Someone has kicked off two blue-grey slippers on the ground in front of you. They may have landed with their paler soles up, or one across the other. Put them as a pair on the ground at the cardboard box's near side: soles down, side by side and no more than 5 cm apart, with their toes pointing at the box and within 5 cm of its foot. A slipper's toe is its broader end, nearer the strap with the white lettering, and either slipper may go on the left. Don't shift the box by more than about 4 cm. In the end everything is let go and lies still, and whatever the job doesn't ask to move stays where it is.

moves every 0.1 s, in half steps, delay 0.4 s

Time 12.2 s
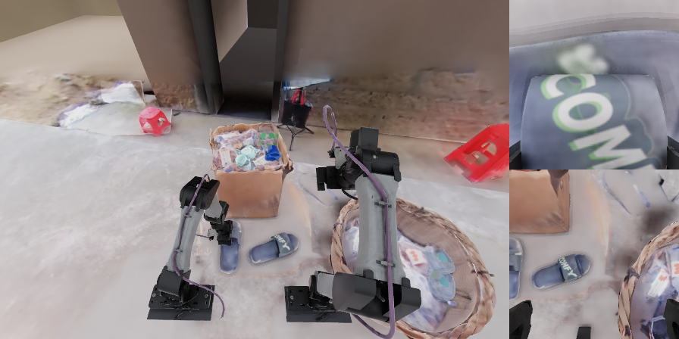C549 R564632350500587550600500499090 L468764358524597500498501600067

L501494506
L501494506
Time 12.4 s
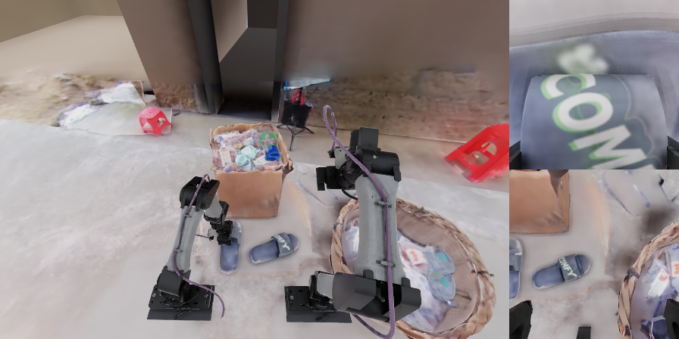C549 R564632350500587550600500499090 L468764358524597500498501600067

L501494506
L500496504
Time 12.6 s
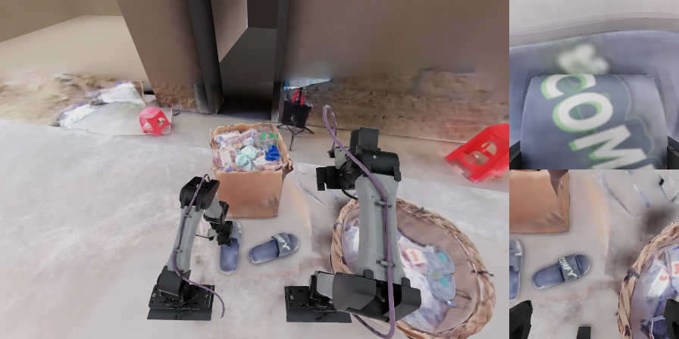C549 R564632350500587550600500499090 L467764358524597499498501600067

hold
hold
hold
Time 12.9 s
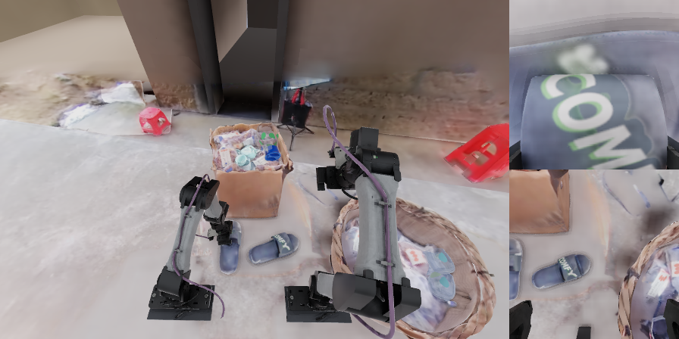C549 R564632350500587550600500499090 L468764358524597500498501600067

L500502498498500500523
L500502500500500500523
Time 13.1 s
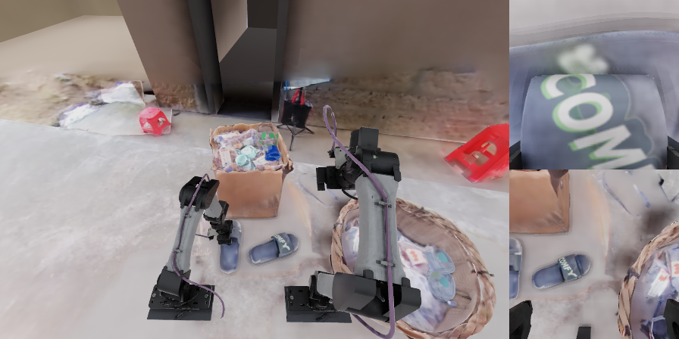C549 R564632350500587550600500499090 L468763358524597500498500600067

L500502500500500500521
hold
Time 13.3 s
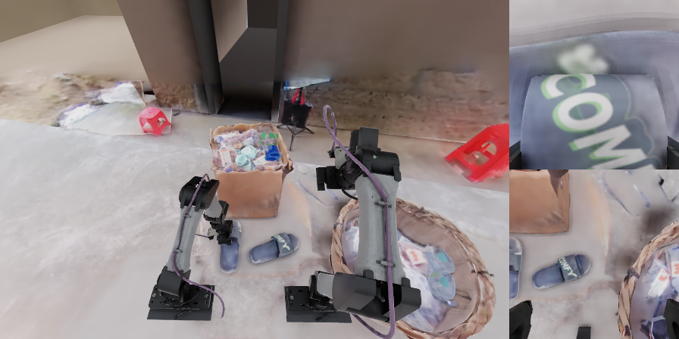C549 R564632350500587550600500499090 L468763359524597500498500600067

hold
hold
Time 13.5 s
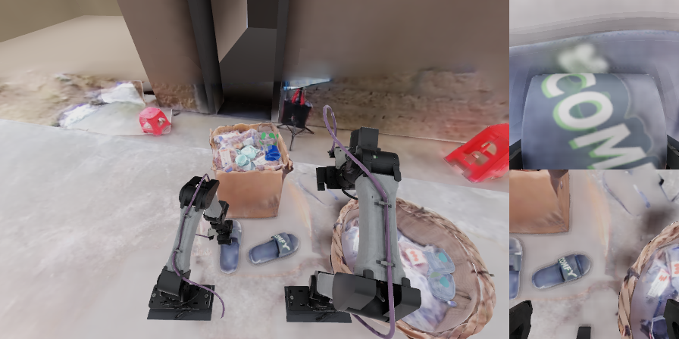C549 R564632350500587550600500499090 L468763358525597500498500600078

L492480501502498502500
L488458499504496502500
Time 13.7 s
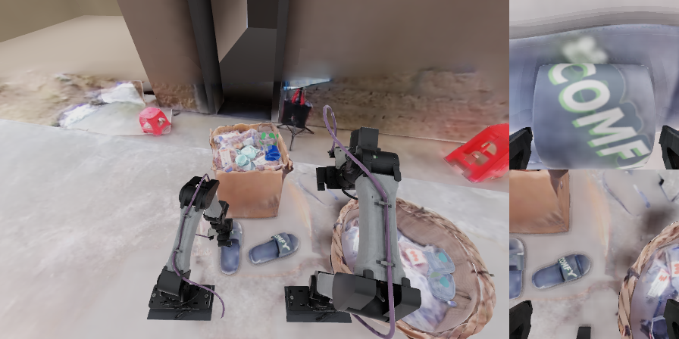C549 R564632350500587550600500499090 L468763358525597500498500600088

R490536501494496501500 L480430500508494499500
R482572502488494501500 L476414505512492499500
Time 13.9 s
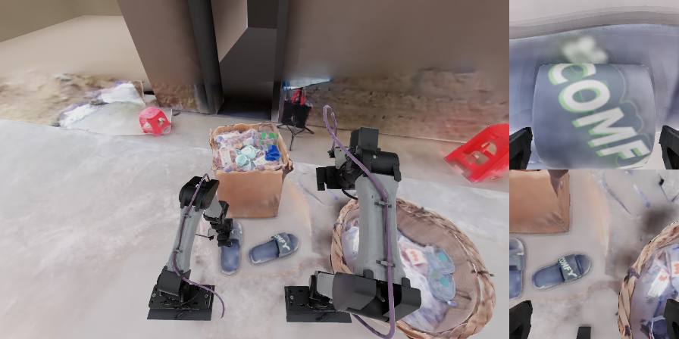C549 R564632350500587550600500499090 L468763358525597500498500600088

R470612503486490502500 L476392501516504500500
R464624506492488501500 L479378496519518504500
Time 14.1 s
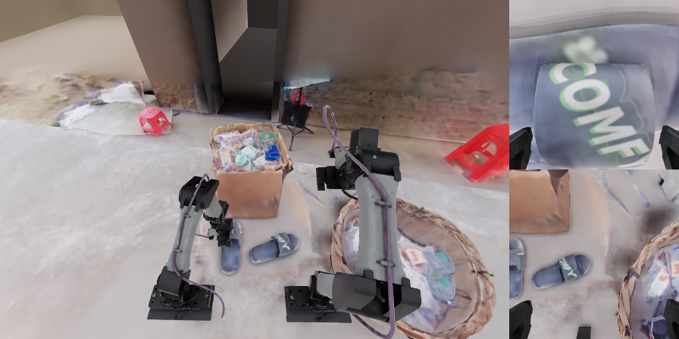C549 R564632350500587550600500499090 L468762358525597501498500600088

R463630512500488498500 L475358493523540509500
R464630520507488495500 L469348490528554515500
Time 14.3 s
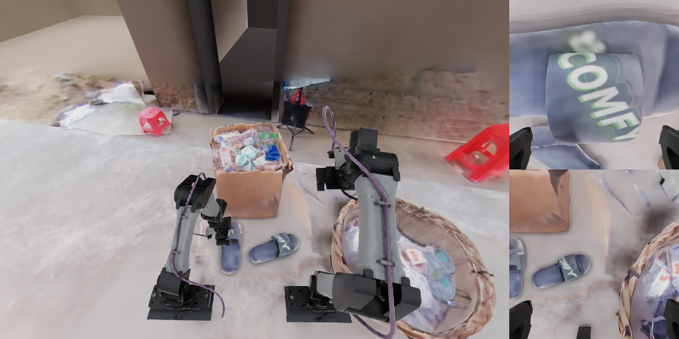C549 R564635350500588548600501499090 L466755359526597504496497600088

R463632528509488495500 L458348481529564521500
R463634532511488495500 L453356473527570527500
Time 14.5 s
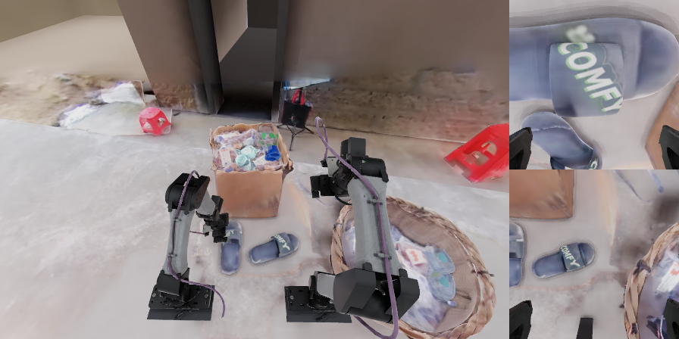C549 R561647349497591541600502503090 L464746359526596509496492600088

R464632536512490497500 L450368467526574531500
R464638538510490497500 L450376464524576535500
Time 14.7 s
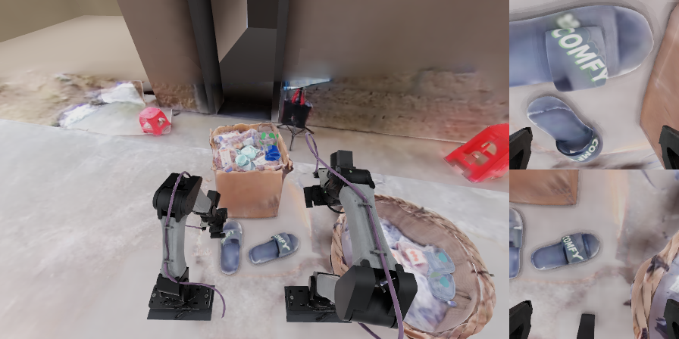C549 R557659348495593537600503507090 L463732361527595515505483598088

R464642538506490495500 L448380464523576540500
R462642541504490496500 L448376472523578542500
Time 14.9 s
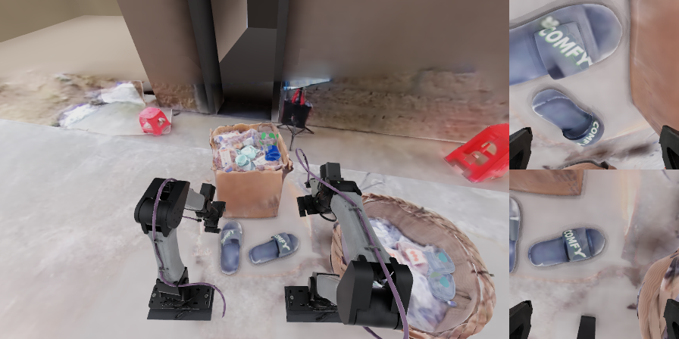C549 R554672347493594535599503511090 L461717362527594523520472594088

R462640541502490496500 L448368482523578544500
R462640541500492496500 L446364484523578546500
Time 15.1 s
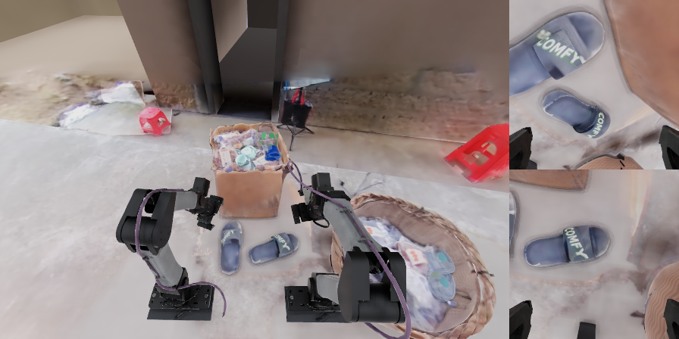C549 R550685347492594533599502515090 L457705360525593528537464586088

R464636538497492494500 L443366480518578548500
R466630536497492494500 L443368478514578551500
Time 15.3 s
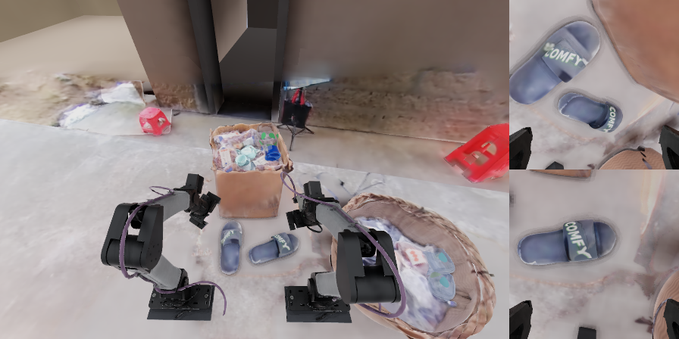C549 R547698347492595529598502519090 L454694358523592530554462575088

R472614535495494494500 L441368479510578553500
R475596543496494496500 L439368477508576553500
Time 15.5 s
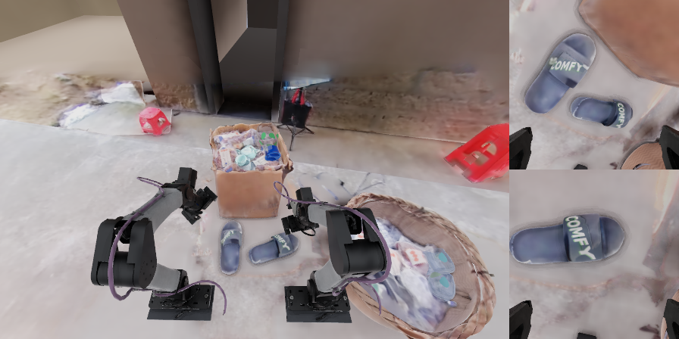C549 R544711348492597524597502522090 L450682358521591535569461560088

R481578542496496496500 L437374475506568552500
R485568528494498497500 L437382475505560548500
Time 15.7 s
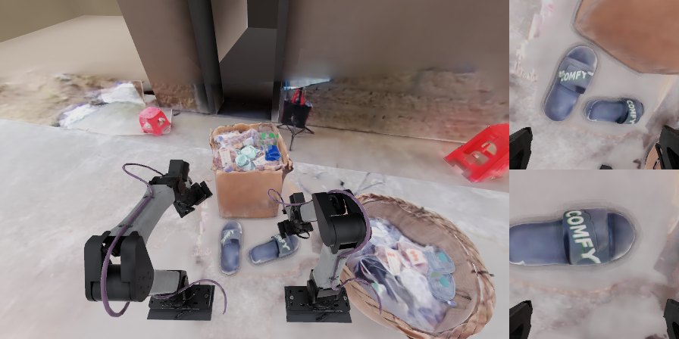C549 R542724348493598519597502525090 L446670357518591538583465544088

R493544509494498497500 L441406477507540540500
R498522496496500496500 L445424480509520529500
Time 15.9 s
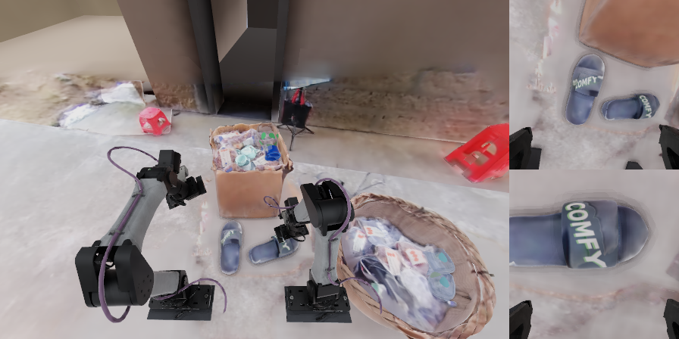C549 R540734349494599514596502527090 L441658357514591540592473527088

R499508494 L464462488504510520500
R499504494 L480478498503506512500
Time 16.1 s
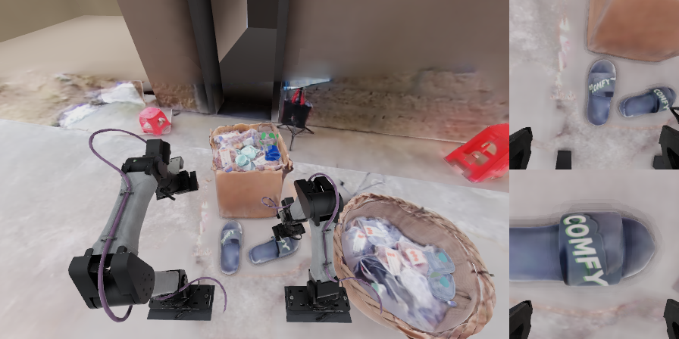C549 R538741353494599514596502528090 L436646356510590542598483511088

R499504492 L491488507503506508500
R499506490 L491488513505502507500
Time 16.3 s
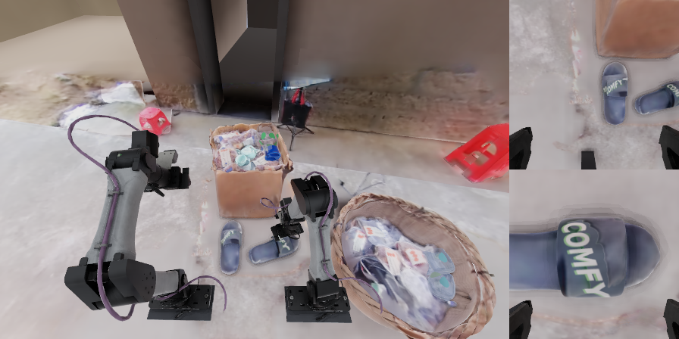C549 R537744354494599513596502529090 L432638354506589545600492502088

R501506490 L492488515507502505500
R501504492 L492486517507500505500
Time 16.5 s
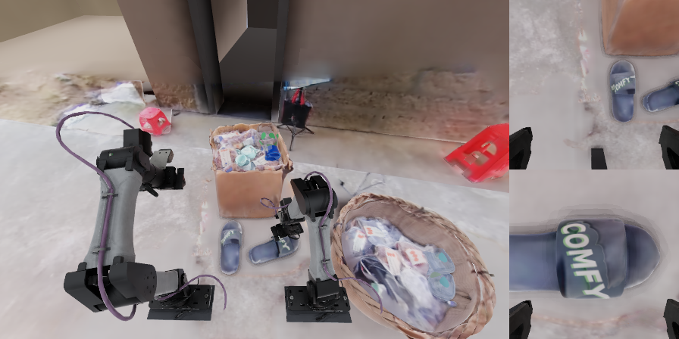C549 R537744354494599513596502529090 L429636352504589545600495501088

R503504492 L494488517507500505500
R502502496 L494492515504500504500
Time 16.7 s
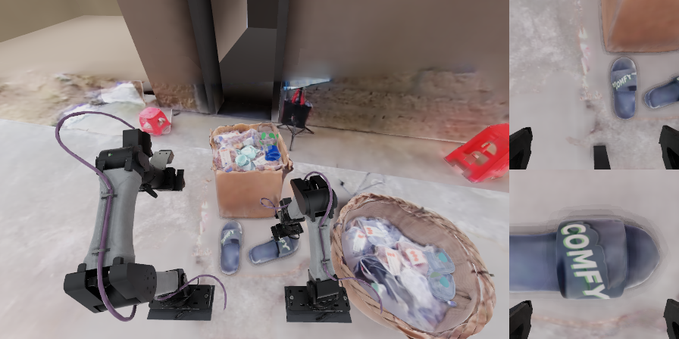C549 R537744355495599513596501529090 L429636351504590544600496499088

L497500512
L499502510
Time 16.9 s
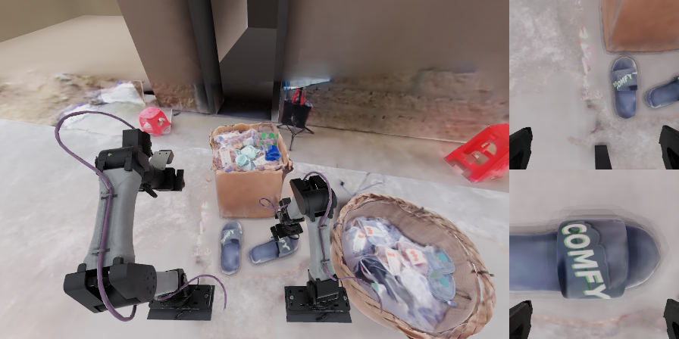C549 R537744354495599513596501529090 L429635351504590544600497498088

L501502506
hold
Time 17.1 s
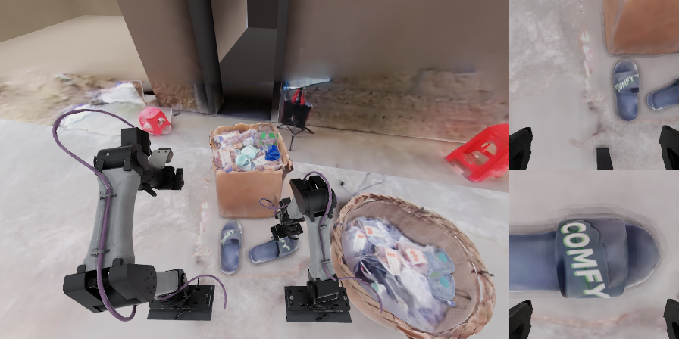C549 R537744354495599513596501528090 L429634352503589546600498499088

hold
hold
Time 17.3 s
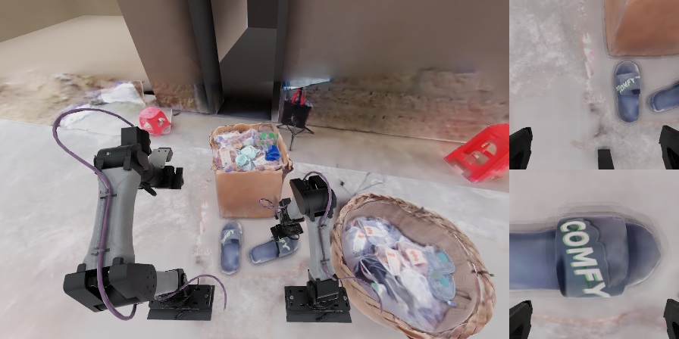C549 R537745354496599512596501528090 L428634353502589546600498498088

hold
R498524498494500499500
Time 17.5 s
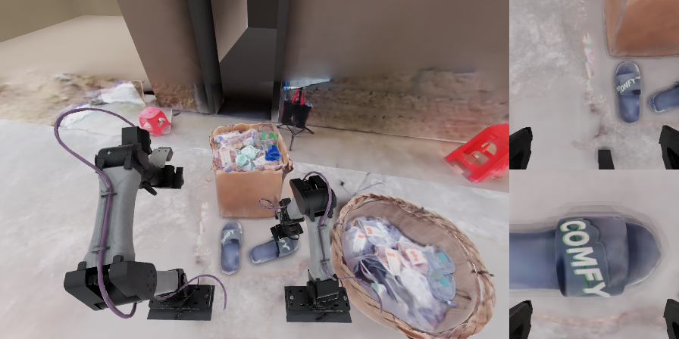C549 R537745354496599512596501528090 L428634353502589546600499499088

R495548494490500499500
R495564493486500498500
R495566489486500498500
R495556494490500499500
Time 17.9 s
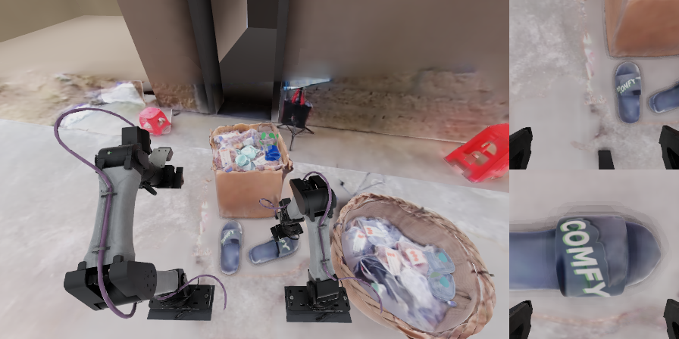C549 R537745354496599512596501528090 L428634353502589546600499499088

R496548498492500499500
R500540498
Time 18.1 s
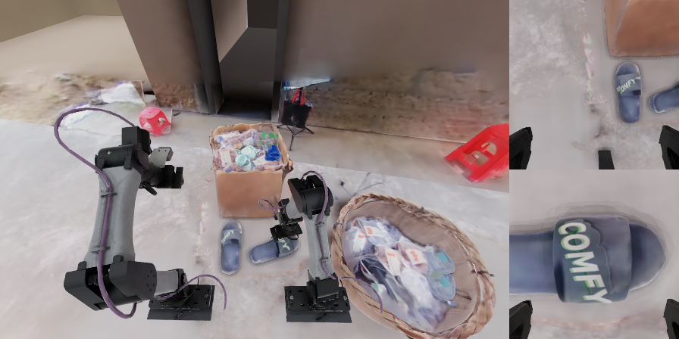C549 R537749354496600509596501529090 L428634353502589546600499499088

R500536498496500500500
R500528496
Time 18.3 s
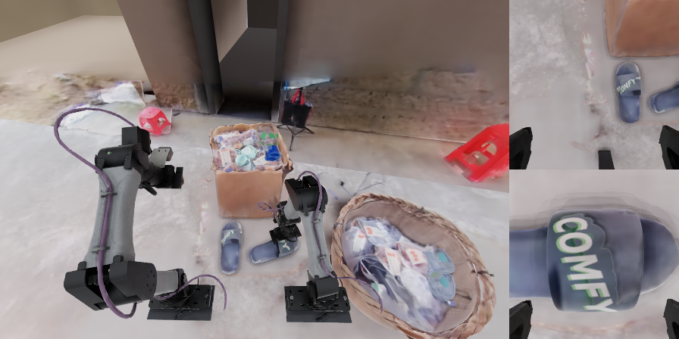C549 R537755353497600504596502529090 L428634353502589546600499499088

R498524498498500500500
R498512500
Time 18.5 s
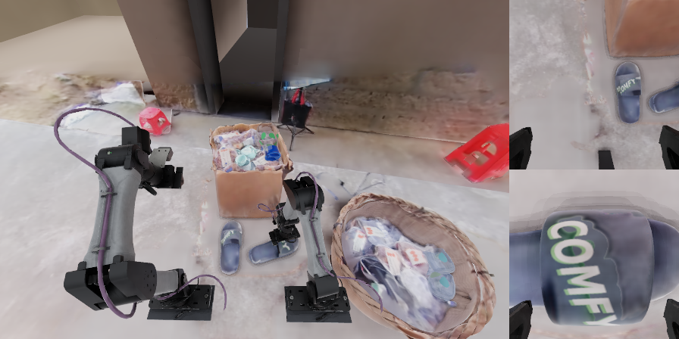C549 R536759353498600502596502529090 L428634353502589546600499499088

R498506502
hold
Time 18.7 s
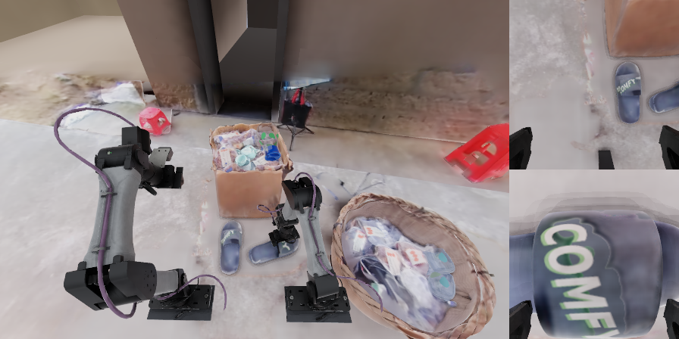C549 R536761353498600501596502529090 L428634353502589546600499499088

hold
R500502500500500502460
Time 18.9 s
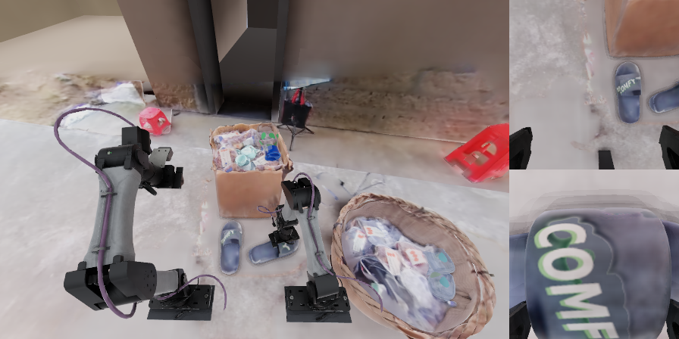C549 R536764352498600500596502529090 L428634353502589546600499499088

R500500500500500502460
R500500500500500500460
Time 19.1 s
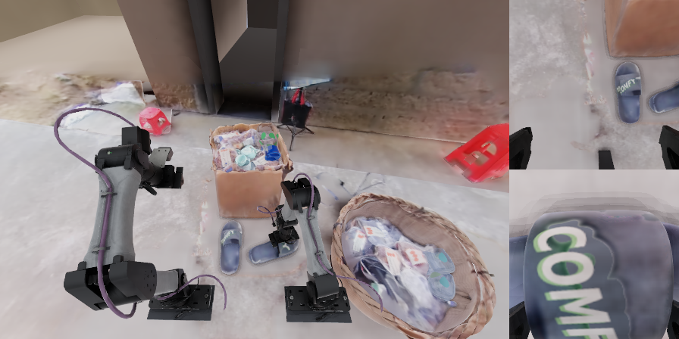C549 R536764352498600500596502529090 L428634353502589546600499499088

R500500500500500500460
R500500500500500500460
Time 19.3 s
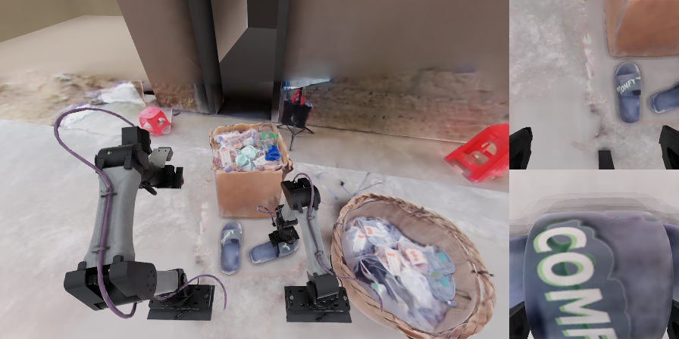C549 R536764352498600500596502529084 L428634353502589546600499499088

hold
hold
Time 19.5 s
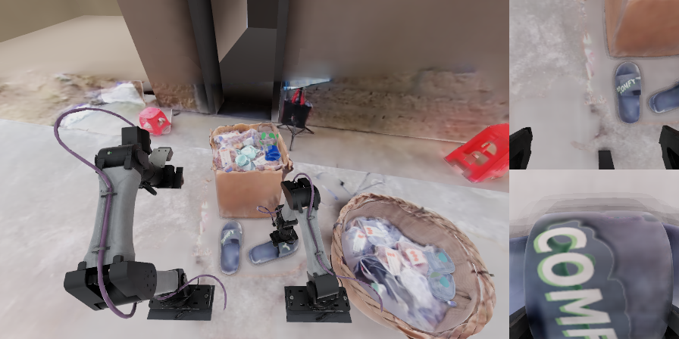C549 R536764352498600500596502529078 L428634353502589546600499499088

hold
hold
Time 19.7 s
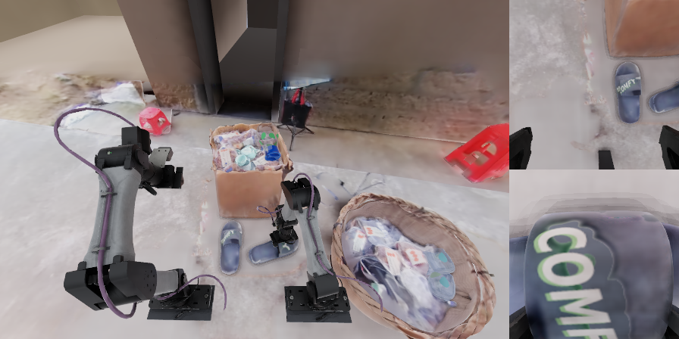C549 R536764352498600500596502529078 L428634353502589546600499499088

R500474500504500502490
R500446500508500501490
R491424507510486503490
R479408527514472502490
R461416549517454504490
R453430546514442502490
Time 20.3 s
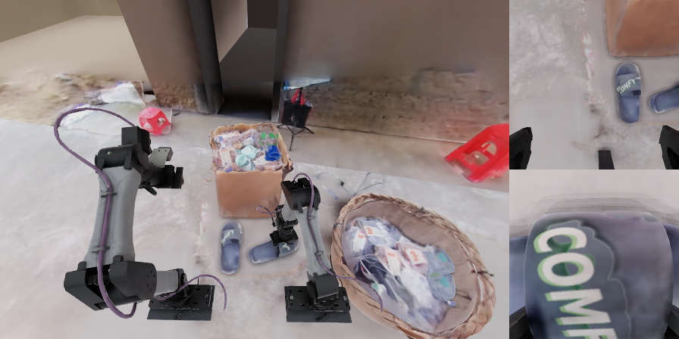C549 R537764351498600500596502529078 L428634353502589546600499499088

R449448530508432499490
R447456528504426498490
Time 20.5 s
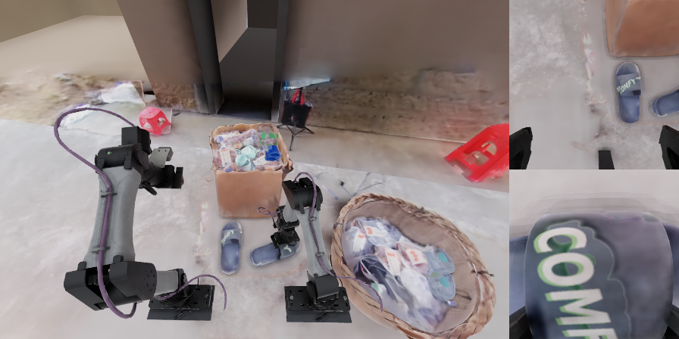C549 R537759350498600500595501531078 L428634353502589546600499499088

R441460531504420496490
R436460538504418496490
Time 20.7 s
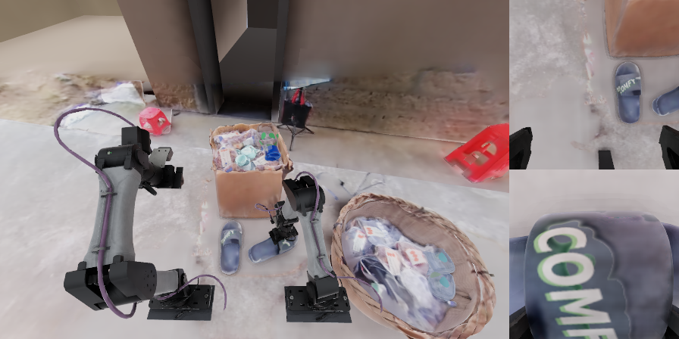C549 R534754354497600506591500541078 L428634353502589546600499499088

R433466534504416496490
R434474526502416496490
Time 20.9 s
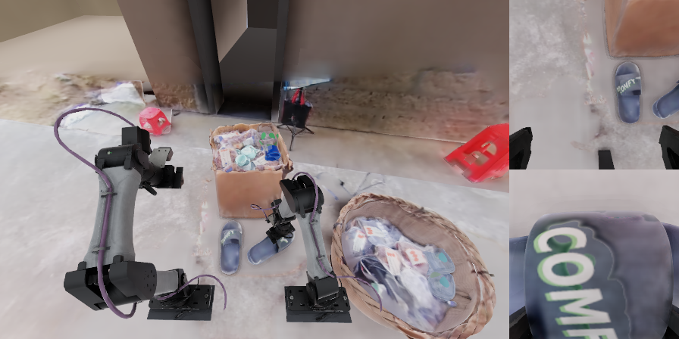C549 R530752355497600506584500555078 L428634353502589546600499499088

R439488515497422494490
R442502505493426493490
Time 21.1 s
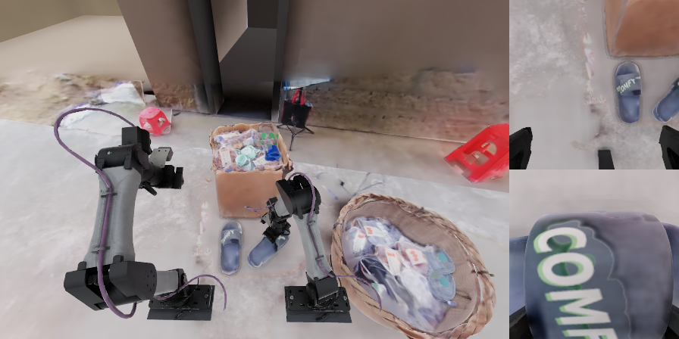C549 R526750358497600506571499570078 L428634353502589546600499499088

R445520496491432491490
R449526492491436491490
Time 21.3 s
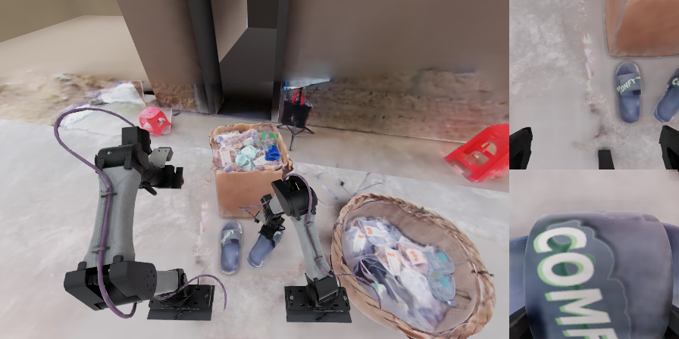C549 R520748361496600507556496583078 L428634353502589546600499499088

R452540489491450493490
R457550493491462493490
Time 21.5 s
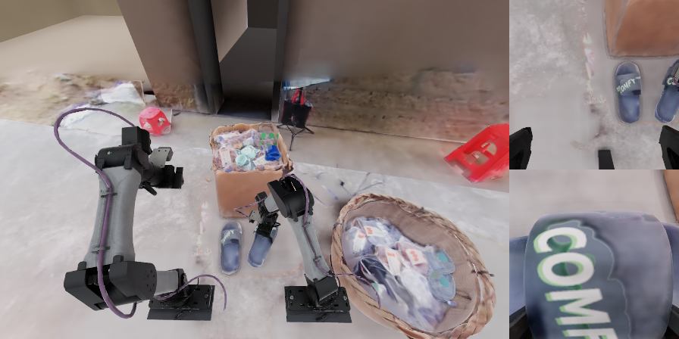C549 R514747364495600508539495592078 L428634353502589546600499499088

R471552493491474495490
R481550494491484495490
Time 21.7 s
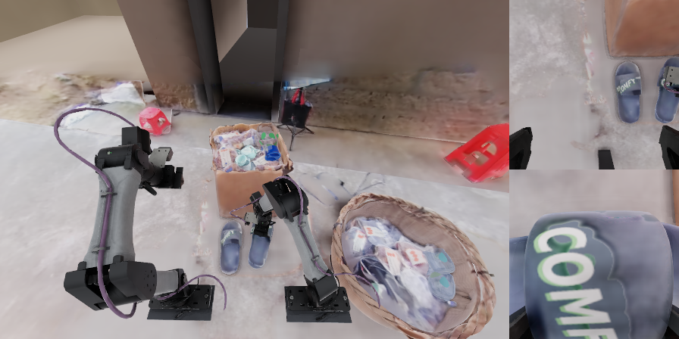C549 R509750365496600506523495597078 L428634353502589546600499499088

R493534493491490495490
R497526494494494497490
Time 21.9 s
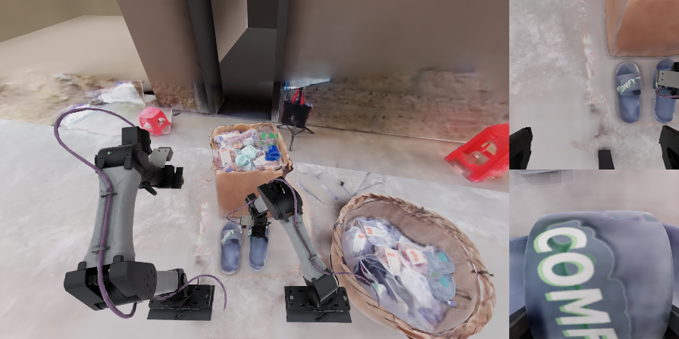C549 R505754365497600504510496599078 L428634353502589546600499499088

R497510494496496498490
R497500494
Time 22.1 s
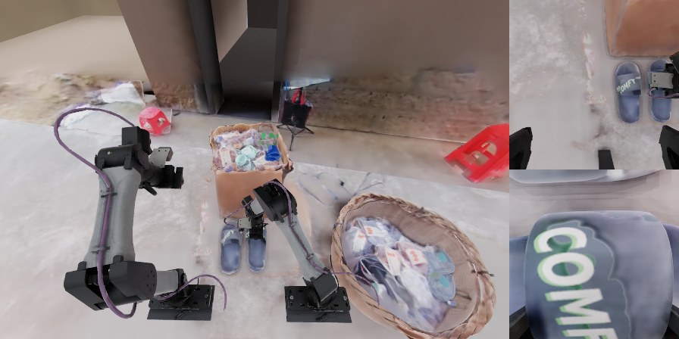C549 R502759364498600502504498600078 L428634353502589546600499499088

R497498494
R497498494
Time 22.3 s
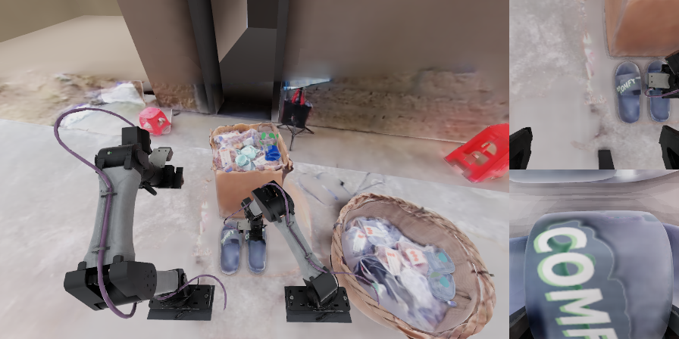C549 R502763364499600501503499600078 L428634353502589546600499499088

R497498494
R497498494
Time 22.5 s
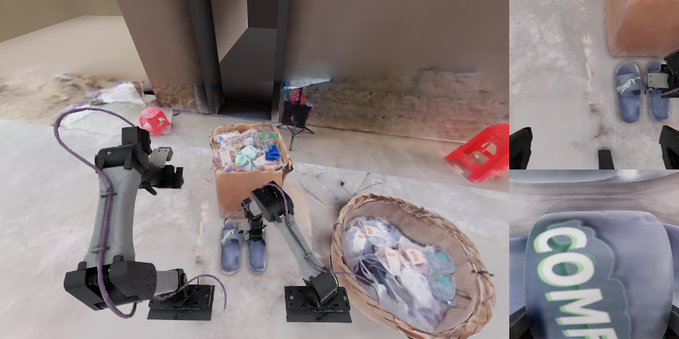C549 R502764364499600501503499600078 L428634353502589546600499499089

R497500494
R499498494
R502498496
R502498496
hold
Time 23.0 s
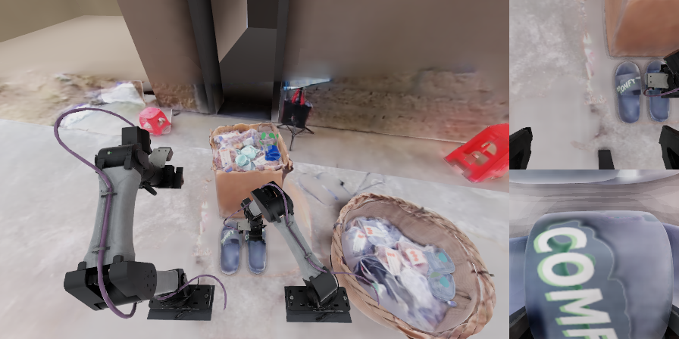C549 R502764364499600501502499600077 L428634353502589546600499499089

hold
hold
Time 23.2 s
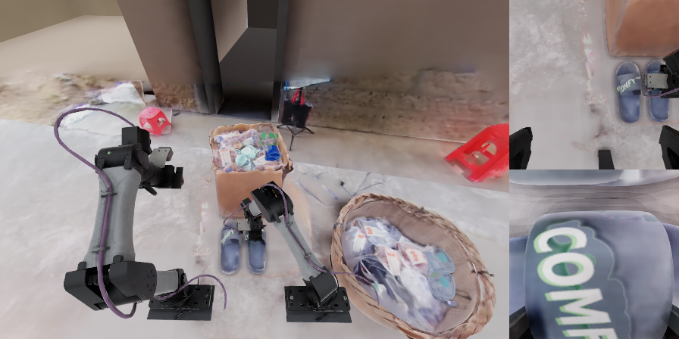C549 R502764364499600500501500600077 L428634353502589546600499499089

hold
R498498502500500500514
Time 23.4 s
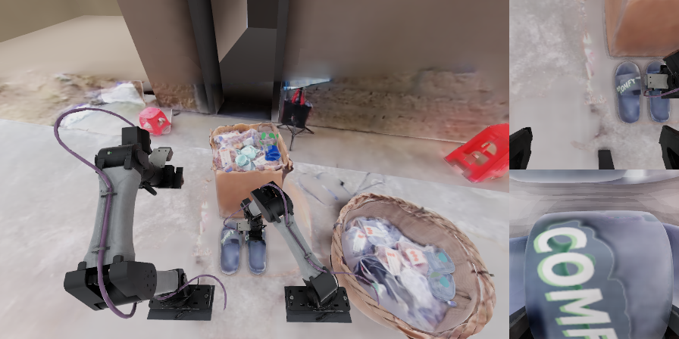C549 R502764364500600500501500600077 L428634353502589546600499499089

R498498502500500500513
R498498502500500500512
